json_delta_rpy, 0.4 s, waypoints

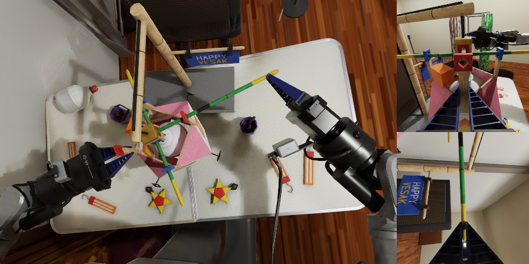R 448 -255 416, 62 77 15, -16 -7 98, 8. L 303 76 366, 42 -91 0, -91 -42 -1, 14. Camera 284 -201 903, 11 19 -98, 0 -98 -19

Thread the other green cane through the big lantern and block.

{"right": {"position": {"x": -14.6, "y": 29.7, "z": 0.7}, "rotation": {"roll": -0.5, "pitch": 0.1, "yaw": 0.1}, "grip": 0.05}, "left": {"position": {"x": -0.2, "y": -0.1, "z": 0.2}, "grip": 0.00}}
